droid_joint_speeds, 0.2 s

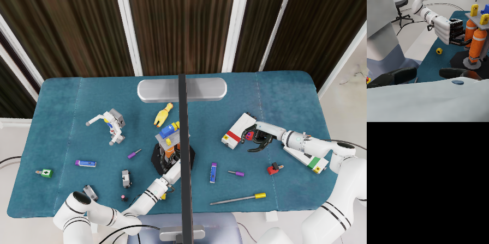R joints 43 -51 5 -68 -133 56 103, 394 -248 256, -39 84 -38, 92 37 -12, 33, tips -10 97 122, -26 122 149, -24 69 86, -40 74 74, -55 78 62. L joints -52 -109 -4 -80 -105 -68 -54, 440 32 149, 93 26 -25, 27 -96 0, 37, tips -12 93 124, 3 126 151, 10 72 83, 28 75 80, 45 79 71. Camera -43 0 1238, 49 -2 -87, -6 -100 -1

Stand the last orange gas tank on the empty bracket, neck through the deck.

[0.00, 0.00, 0.00, 0.00, 0.00, 0.00, 0.00, 0.64, 0.000, 0.000, 0.000, 0.000, 0.000, 0.000, 0.000, 0.000, 0.000, 0.000, 0.000, 0.000, 0.000, 0.000, 0.000, -0.04, 0.23, -0.10, -0.45, -0.22, 0.10, 0.21, 1.00, 0.000, 0.000, 0.000, 0.000, 0.000, 0.000, 0.000, 0.000, 0.000, 0.000, 0.000, 0.000, 0.000, 0.000, 0.000]
